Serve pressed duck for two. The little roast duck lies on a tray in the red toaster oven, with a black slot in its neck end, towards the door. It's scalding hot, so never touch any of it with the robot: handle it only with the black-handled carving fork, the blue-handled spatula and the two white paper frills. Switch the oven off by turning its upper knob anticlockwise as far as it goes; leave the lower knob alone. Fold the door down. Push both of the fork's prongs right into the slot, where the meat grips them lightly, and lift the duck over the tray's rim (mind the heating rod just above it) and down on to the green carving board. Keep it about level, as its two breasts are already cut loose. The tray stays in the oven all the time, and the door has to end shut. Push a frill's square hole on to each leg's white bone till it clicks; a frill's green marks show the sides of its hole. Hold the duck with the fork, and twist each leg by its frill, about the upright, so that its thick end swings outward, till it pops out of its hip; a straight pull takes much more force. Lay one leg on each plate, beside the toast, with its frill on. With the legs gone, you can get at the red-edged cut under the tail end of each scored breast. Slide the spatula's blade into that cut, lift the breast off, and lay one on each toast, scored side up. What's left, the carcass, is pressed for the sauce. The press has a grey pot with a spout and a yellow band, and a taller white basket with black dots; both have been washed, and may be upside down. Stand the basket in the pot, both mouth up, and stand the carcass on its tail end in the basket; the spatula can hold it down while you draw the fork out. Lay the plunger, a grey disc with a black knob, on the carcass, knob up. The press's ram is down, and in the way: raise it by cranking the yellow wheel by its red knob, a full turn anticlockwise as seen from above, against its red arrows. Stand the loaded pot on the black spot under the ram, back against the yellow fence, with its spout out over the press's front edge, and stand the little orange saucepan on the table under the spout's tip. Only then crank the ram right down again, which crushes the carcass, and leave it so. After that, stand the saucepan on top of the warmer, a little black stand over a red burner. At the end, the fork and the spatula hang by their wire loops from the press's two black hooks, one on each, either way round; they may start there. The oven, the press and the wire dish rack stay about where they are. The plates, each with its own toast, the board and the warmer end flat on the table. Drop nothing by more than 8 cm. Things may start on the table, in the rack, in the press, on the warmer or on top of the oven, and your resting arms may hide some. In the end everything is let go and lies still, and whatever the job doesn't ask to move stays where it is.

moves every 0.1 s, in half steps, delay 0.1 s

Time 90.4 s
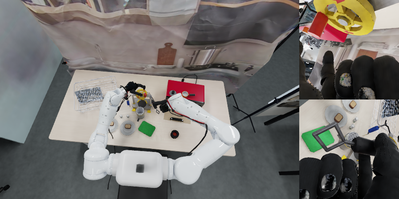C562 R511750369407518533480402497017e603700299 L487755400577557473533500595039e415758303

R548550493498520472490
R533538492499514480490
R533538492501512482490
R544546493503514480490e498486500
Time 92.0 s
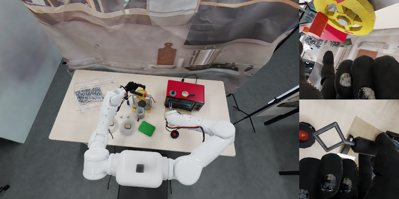C562 R547788363452558566430429510017e600698303 L487755400577557473533500595039e415758303

R538540499501510486490e476488528
R549544508505510482490
R555550508505510480490
R538536523501506488490
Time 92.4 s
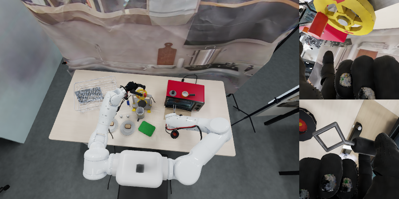C562 R554795363461560569424436513017e597698307 L487755400577557473533500595039e415758303

R523520538500504494490e468486530
R515510543e466478531
R514502529
R514502523
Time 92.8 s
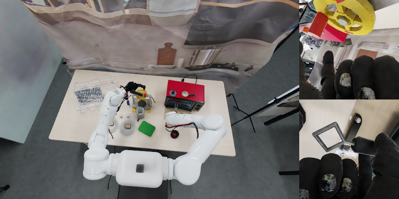C562 R558801369466562570422440516017e591698312 L487755400577557473533500595039e415758303

R508502524
R508500524e477484516
R505500520e475480518
R510498521
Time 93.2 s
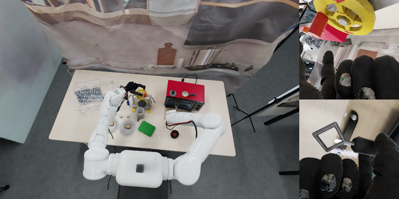C562 R559802372466563570422440516017e589697314 L487755400577557473533500595039e415758303

R510500521
R505500520
R505500516
R503500510e487492509
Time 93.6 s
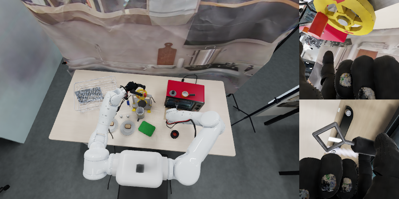C562 R560802375467562571421440516017e587695315 L487755400577557473533500595039e415758303

R502500506e488492507
R504498506
R504498506
R502498506
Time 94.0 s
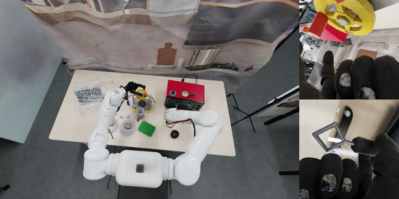C562 R560802376467563570421440516017e585694316 L487755400577557473533500595039e415758303

R502498506
R502498504
hold
hold
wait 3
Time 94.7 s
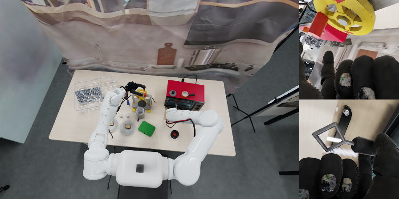C562 R560802376467562571421440516017e585694316 L487755400577557473533500595039e415758303

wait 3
R503502508498500502490
R505504516496502504490
R508504522496502504490
R506504522496502504490
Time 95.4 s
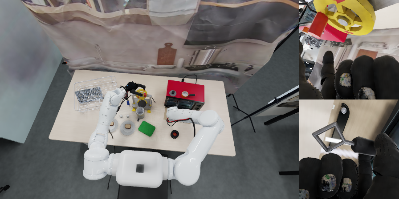C562 R562802378466563570422439517017e585694317 L487755400577557473533500595039e415758303

R505504520
R503502518
R501502516
R501502516
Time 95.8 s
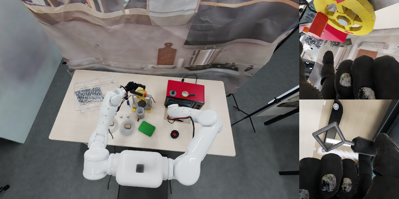C562 R563802382466563570423439519017e584695317 L487755400577557473533500595039e415758303

R501502520
R502502522
R502500524
R504500524
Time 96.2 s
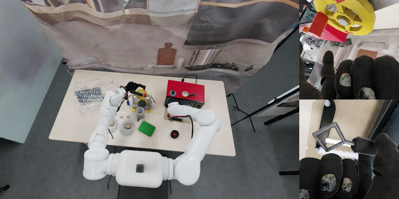C562 R563803386466563569423438519017e583696318 L487755400577557473533500595039e415758303

R501500514
R501500512
R499502514
R501500516
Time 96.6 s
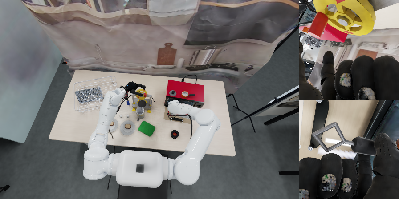C562 R564802389466563569423438519017e581697319 L487755400577557473533500595039e415758303

R501500514
R501500514
R501500516
R501502512
